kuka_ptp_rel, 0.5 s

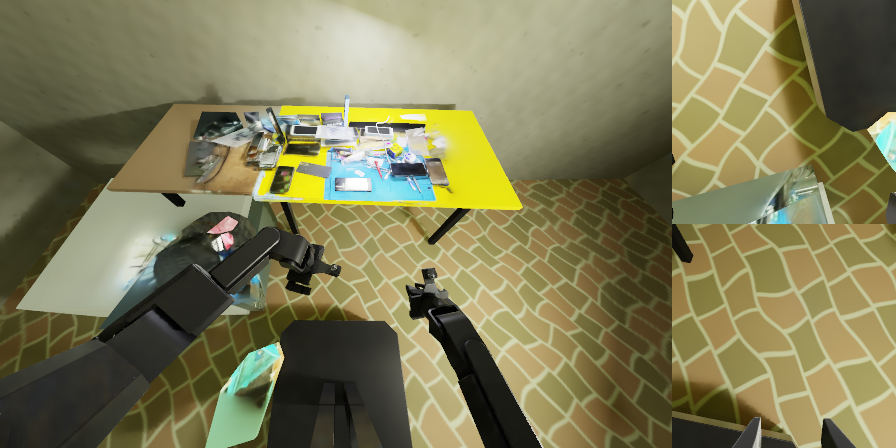R joints 29 9 2 -102 -6 6 30, 353 -210 68, 67 13 -74, 18 -98 -1, 27. L joints 17 -22 -43 86 14 -67 -65, 390 95 69, -5 -17 -98, -96 27 0, 96. Torso joints 0. Base. Camera 218 24 677, 50 0 -87, 0 -100 1

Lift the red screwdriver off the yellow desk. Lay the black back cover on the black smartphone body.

R: GRIP(27.9)
L: GRIP(96.1)
SET_base({forward 24.3, left 1.4, turn_left 0.00})
